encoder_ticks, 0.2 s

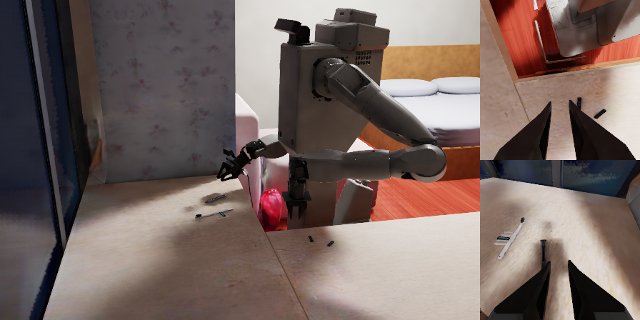R joints 39 -3 3 126 6 -24 12, 380 -161 80, 86 23 -46, 27 -96 2, 29. L joints -36 59 -3 -135 -40 21 79, 228 287 73, -3 -9 -100, -96 30 1, 29. Camera 965 1697 876, -32 -88 -34, -94 34 0
2488,2012,2079,3484,2116,1776,2189,29,1634,2717,2009,512,1590,2291,2945,29

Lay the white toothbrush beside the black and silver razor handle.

2511,2012,2063,3508,2092,1796,2159,30,1835,2703,1863,535,1565,2270,3021,30
